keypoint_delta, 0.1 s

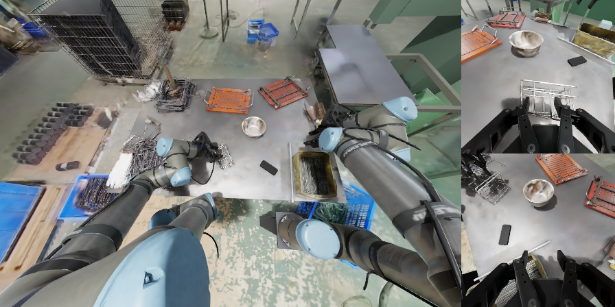R 372 586 340, -38 89 24, 55 1 83, 66. L -95 671 311, 61 75 26, 48 -8 -87, 58. Camera 753, -4 91 41, 100 4 0

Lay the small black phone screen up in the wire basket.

R500500500502500504497500496 L492492497498499504502499496
